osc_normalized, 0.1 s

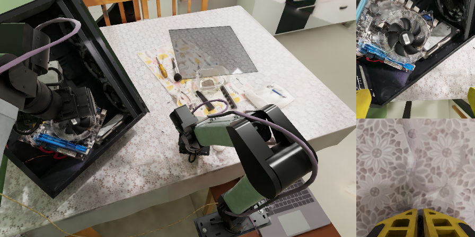R 268 -185 13, 37 -18 -91, -43 -90 0, 5. L 276 145 315, 49 -2 -87, 0 -100 2, 94. Camera -124 -5 719, 59 -18 -78, -30 -95 -1

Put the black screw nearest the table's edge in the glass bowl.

[0.006, 0.002, 0.045, 0.001, -0.008, 0.000, 0.91, 0.000, 0.000, 0.000, 0.000, 0.000, 0.000, -1.00]
